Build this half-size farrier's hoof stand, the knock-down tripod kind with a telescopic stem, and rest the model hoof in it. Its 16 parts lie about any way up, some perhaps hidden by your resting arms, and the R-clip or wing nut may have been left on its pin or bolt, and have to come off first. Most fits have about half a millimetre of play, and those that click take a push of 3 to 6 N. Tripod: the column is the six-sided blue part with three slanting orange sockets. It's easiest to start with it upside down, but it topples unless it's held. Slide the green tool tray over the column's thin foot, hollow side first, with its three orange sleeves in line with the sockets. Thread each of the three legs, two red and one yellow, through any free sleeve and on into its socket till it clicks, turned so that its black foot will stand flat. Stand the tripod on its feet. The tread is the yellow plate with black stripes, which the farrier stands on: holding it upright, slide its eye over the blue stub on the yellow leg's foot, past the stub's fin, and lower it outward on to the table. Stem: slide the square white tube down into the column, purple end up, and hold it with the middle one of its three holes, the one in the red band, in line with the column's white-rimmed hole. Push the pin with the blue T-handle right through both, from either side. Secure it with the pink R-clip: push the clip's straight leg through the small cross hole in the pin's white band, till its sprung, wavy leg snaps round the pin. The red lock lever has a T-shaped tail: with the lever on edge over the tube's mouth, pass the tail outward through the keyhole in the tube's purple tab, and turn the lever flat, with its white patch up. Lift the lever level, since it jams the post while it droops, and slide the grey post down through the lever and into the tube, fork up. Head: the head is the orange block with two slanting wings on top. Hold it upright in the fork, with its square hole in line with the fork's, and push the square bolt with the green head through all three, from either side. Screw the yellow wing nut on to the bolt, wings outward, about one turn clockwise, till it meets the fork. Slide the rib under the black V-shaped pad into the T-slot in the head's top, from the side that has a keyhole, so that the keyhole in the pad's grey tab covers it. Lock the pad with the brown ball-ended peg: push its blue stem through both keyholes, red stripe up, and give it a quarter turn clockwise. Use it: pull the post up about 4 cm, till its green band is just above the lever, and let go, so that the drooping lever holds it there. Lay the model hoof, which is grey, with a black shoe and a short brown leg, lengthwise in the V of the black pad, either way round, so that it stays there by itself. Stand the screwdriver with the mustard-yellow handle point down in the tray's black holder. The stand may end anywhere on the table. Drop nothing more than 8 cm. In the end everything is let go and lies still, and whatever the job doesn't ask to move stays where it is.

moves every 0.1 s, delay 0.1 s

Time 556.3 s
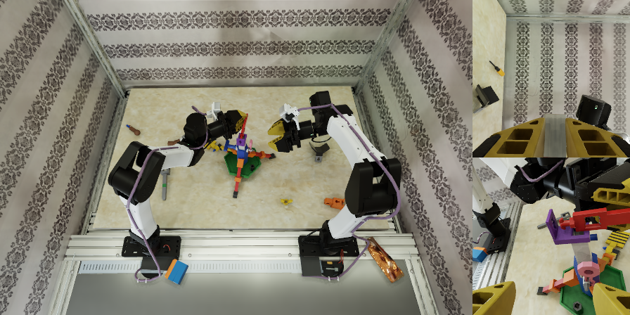C561 R524679367406534497508530595057 L506684393589499546498400502015

L500498497
L500498498
L500498498
L500498498
L500498499
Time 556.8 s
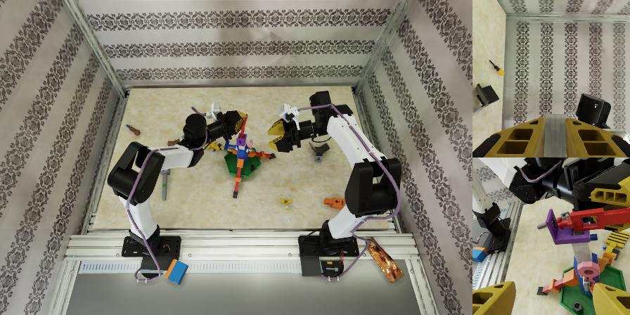C561 R524679367406534497508530595057 L506684393589499546498400502015

L501498499
hold
hold
hold
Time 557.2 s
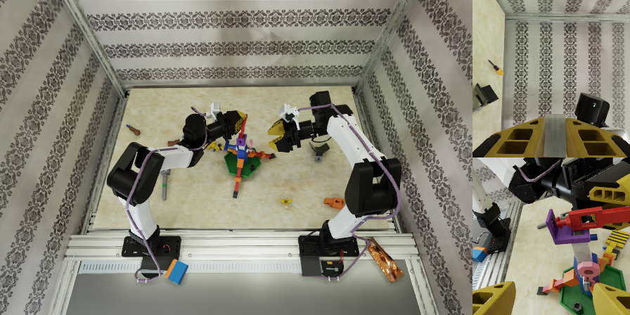C561 R524679367406534497508530595057 L506684392589498546497400502015

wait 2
L500501502
L501501504
L501500507
L502500509
L502500509
L502500510
L502501509
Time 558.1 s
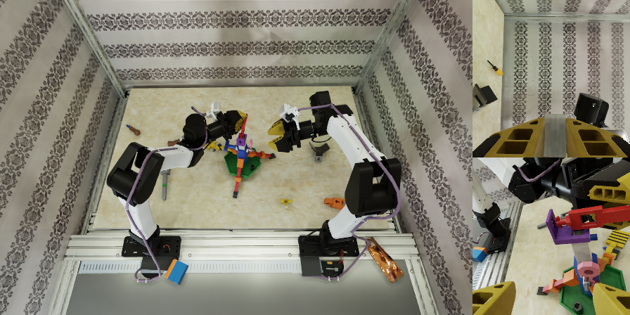C561 R524679367406534497508530595057 L506683392589498546497400501016

L502502509
L501503509
L501504508
L502506507
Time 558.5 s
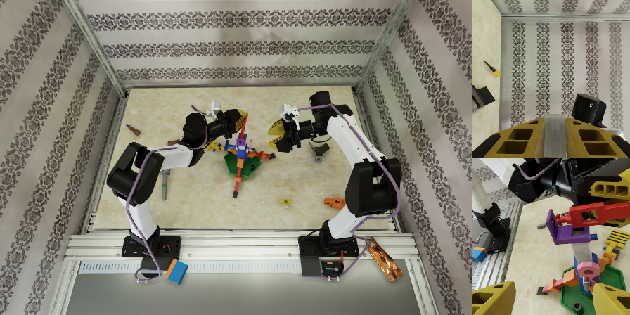C561 R524679367406534497508530595057 L506681393589497546496400500016

L502511504498501501490
L501512503497501502490
L501508501
hold
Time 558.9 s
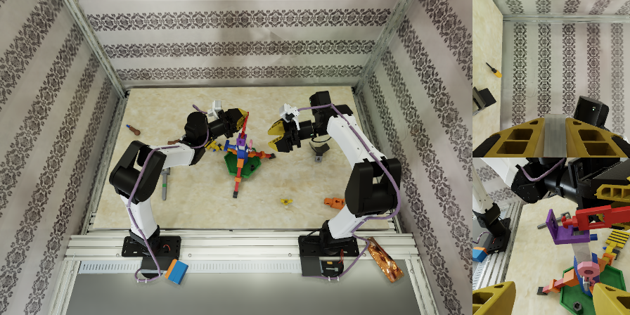C561 R524679367406534497508530595057 L507683394589498546497400501016

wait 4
L499499499
hold
L499500498
L498500496
L498499495
L498499494
L498499494
L498499494
L498499494
L498499494
L498499495
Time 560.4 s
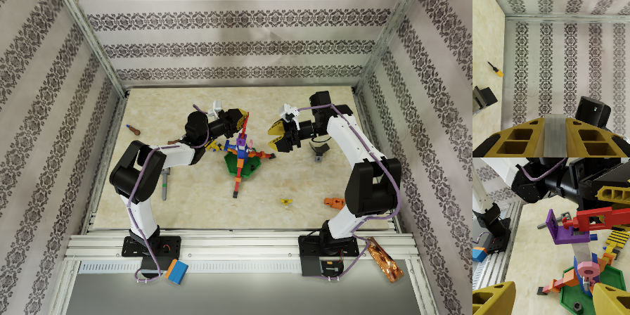C561 R524679367406534497508530595057 L507684394589499546498400502016

L498497495
L498497496
L499497497
L500496499
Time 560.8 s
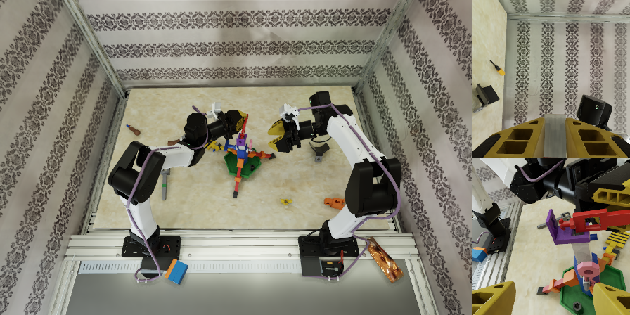C561 R524679367406534497508530595057 L507684393589499546498400503016

L500497500
L500497500
L500497500
L500497500
L500497500
L500497500
L500498500
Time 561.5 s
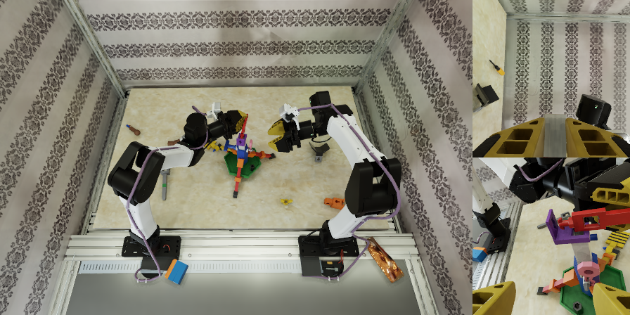C561 R524679367406534497508530595057 L506684393589499546498400502016

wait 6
L500499498
L500499497
L500499496
L499501495
L499503495
L499504495
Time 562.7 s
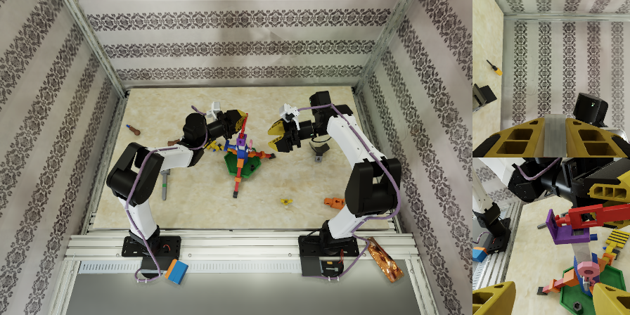C561 R524679367406534497508530595057 L506683392589498546497400501016

L500504495
L499503496
L499503497
L499503498
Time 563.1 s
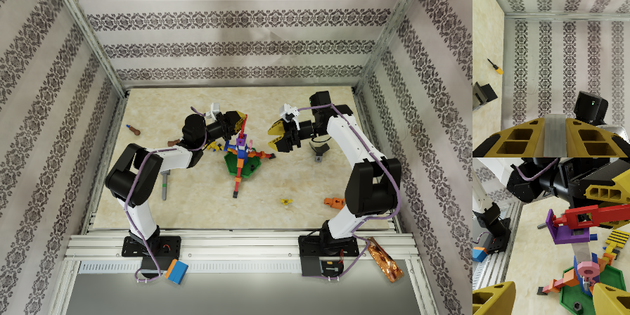C561 R524679367406534497508530595057 L506683391589498546497400501016

L500503498
L500503498
L500503498
L500502499
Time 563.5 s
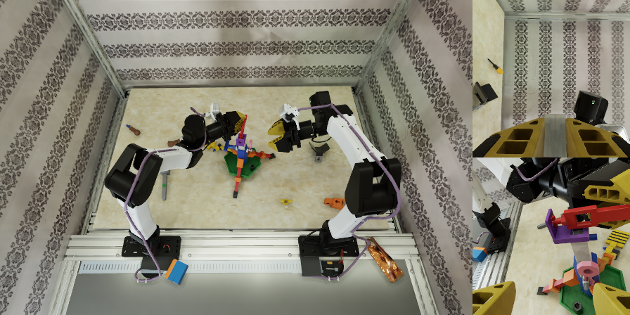C561 R524679367406534497508530595057 L505683391589498546497400501016

L500502500
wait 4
L501501500
L500501499
L499500498500500499490
L499500497
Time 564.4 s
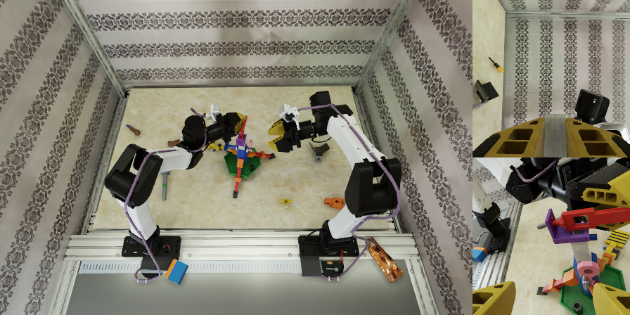C561 R524679367406534497508530595057 L506684390589499546498400502016

L499498496501500498490
L499498496
L499499496500500497490
L499499498
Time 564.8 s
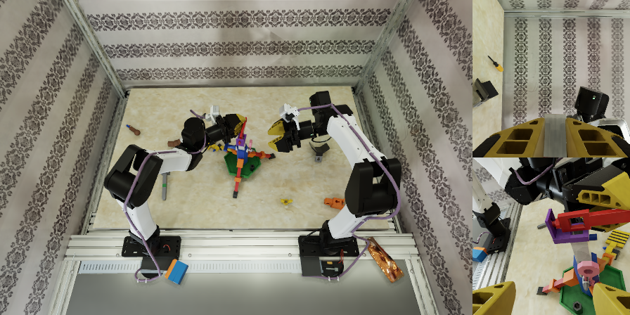C561 R524679367406534497508530595057 L505684389589497545497400500016

L499499499
hold
hold
hold
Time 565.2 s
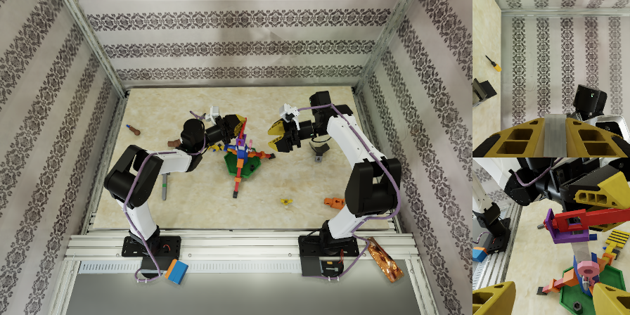C561 R524679367406534497508530595057 L505683388589496545496400499016

hold
L499500501499500501490
L500500501500500504490
L500501502502500512490
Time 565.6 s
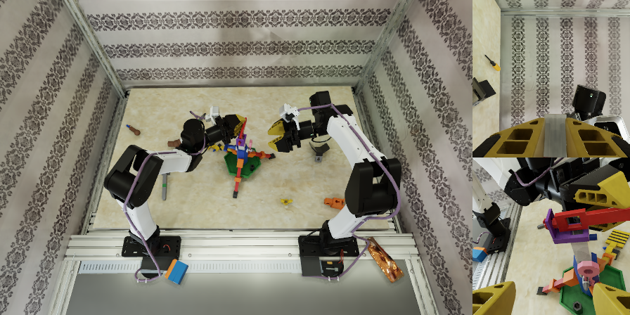C561 R524679367406534497508530595057 L505683388589496545495400500016

L501501502504500520490
L502501503506500527490
L502501504507500531490
L502503503507500533490
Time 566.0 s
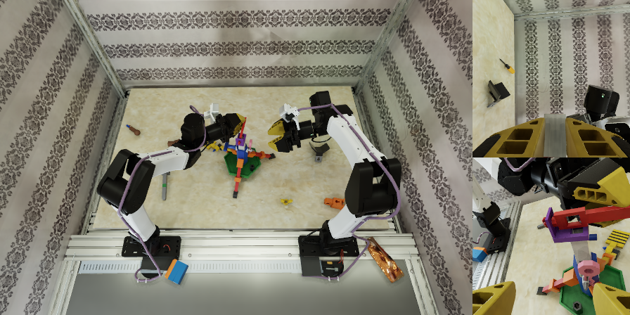C561 R524679367406534497508530595057 L505683388588508546511401496016

L501504502507501534490
L500504500507501535490
L498504500507500535490
L497505499507500535490
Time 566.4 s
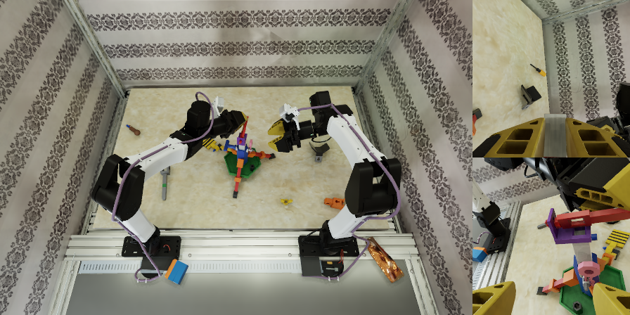C561 R524679367406534497508530595057 L506682389583530547540409490016

L496505499507500536490
L495506498506500536490
L495506499506500536490
L496507500505500535490
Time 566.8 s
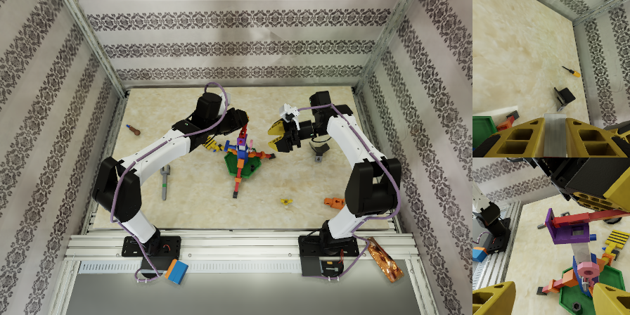C561 R524679367406534497508530595057 L506682388569551552567427484016

L497507502505500534490
L496507503505500534490
L495507503505500535490
L494507502505500535490
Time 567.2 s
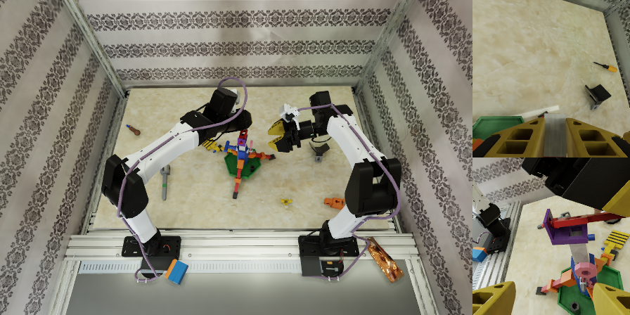C561 R524679367406534497508530595057 L506682388551566556585452480016

L493507502505499535490
L492511502499500533490
L491515502493500531490
L490517501489501525490
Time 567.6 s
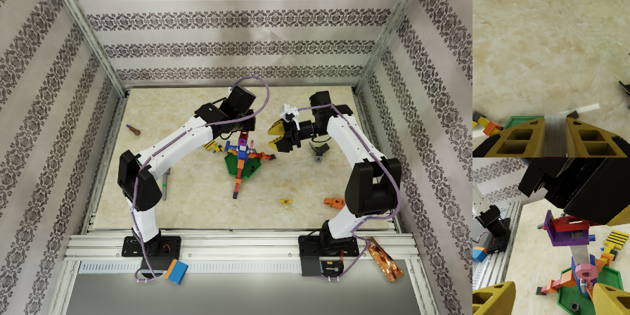C561 R524679367406534497508530595057 L507682389530575559595479478016

L488518498487501519490
L487516494489501514490
L487513495492501511490
L489511496494501509490
